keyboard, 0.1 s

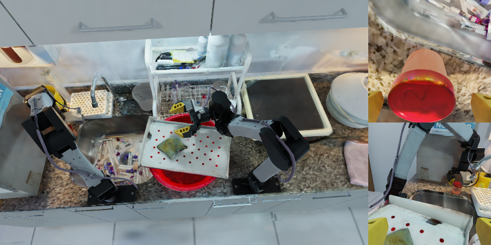R -48 729 408, -97 0 -23, -23 -9 97, 80. L -571 902 465, -9 99 -6, 40 -2 -91, 80. Camera 967, -2 88 48, 100 2 0

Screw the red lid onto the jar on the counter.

R> x1 L> a3 r10 w4 i1 j1
